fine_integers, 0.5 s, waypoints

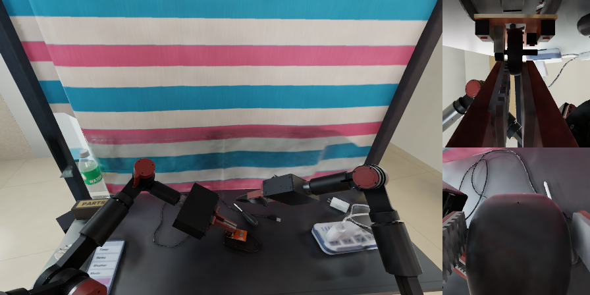R 572 -113 117, 41 67 -62, 32 -74 -59, 60. L 508 -29 61, -22 -89 -41, 96 -26 5, 6. Base. Camera 100 0 591, 85 0 -53, 0 -100 0
57156,-11333,11727,-23186,-1948,-6683,6016,50839,-2897,6113,17490,12926,-10840,584,0,0,0

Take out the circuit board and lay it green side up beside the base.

57316,-10446,11431,-21841,5810,-3077,5623,48722,-1596,6129,18344,10089,-8487,58,-9,-3,2
